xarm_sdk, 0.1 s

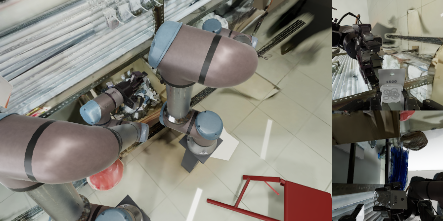R 322 -263 486, 34 92 -17, -94 34 0, 87. L 360 -220 475, 16 -94 -31, 11 33 -94, 32. Camera -88 97 1160, 33 -34 -88, -72 -69 0
right.set_servo_cartesian([322.0, -263.2, 485.6, -179.8, 80.1, -110.0])
right.set_gripper_position(849)
left.set_servo_cartesian([360.1, -219.7, 475.4, -108.4, 9.1, -173.6])
left.set_gripper_position(309)

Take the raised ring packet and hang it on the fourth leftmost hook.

right.set_servo_cartesian([324.2, -257.3, 483.9, -183.9, 79.4, -114.6])
left.set_servo_cartesian([359.9, -219.8, 475.3, -108.4, 9.1, -173.6])
left.set_gripper_position(5)
